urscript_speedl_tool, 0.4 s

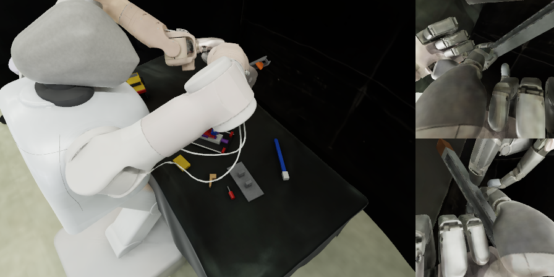R 111 666 821, -20 55 81, -64 -70 32, 20, tips -43 -82 197, -41 -110 196, -22 -78 97, -3 -80 91, 16 -85 80. L 83 653 837, 66 69 -28, 50 -13 86, 30, tips -44 78 196, -43 117 196, -25 78 97, -3 80 93, 15 86 83. Camera 950, -1 79 61, 100 1 0

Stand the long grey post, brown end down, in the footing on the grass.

speedl(in_tool([0.000, 0.000, 0.000, 0.00, 0.00, 0.00]), a=5) # right
rq_move(242) # right
set_thumb([0.000, 0.000, 0.000]) # right
set_index([0.000, 0.000, 0.000]) # right
set_middle([0.000, 0.000, 0.000]) # right
set_ring([0.000, 0.000, 0.000]) # right
set_little([0.000, 0.000, 0.000]) # right
speedl(in_tool([0.003, -0.001, 0.028, 0.00, 0.00, 0.00]), a=5) # left
rq_move(180) # left
set_thumb([0.000, 0.000, 0.000]) # left
set_index([0.000, 0.000, 0.000]) # left
set_middle([0.000, 0.000, 0.000]) # left
set_ring([0.000, 0.000, 0.000]) # left
set_little([0.000, 0.000, 0.000]) # left
